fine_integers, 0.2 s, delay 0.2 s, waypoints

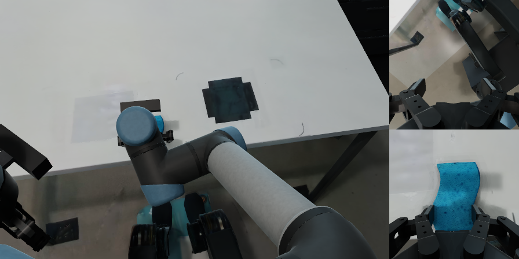R 613 57 20, 39 0 -92, 0 -100 0, 55. L 329 243 294, -4 3 -100, -67 -74 1, 85. Camera 136 -9 856, 51 -6 -86, -12 -99 0
61315,5689,2046,30771,-55,6266,5469,32877,24294,29434,-29217,11248,739,8494

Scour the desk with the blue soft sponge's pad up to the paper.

60772,15587,1861,30779,-205,6144,1467,33030,26752,29454,-30848,9269,1403,8494
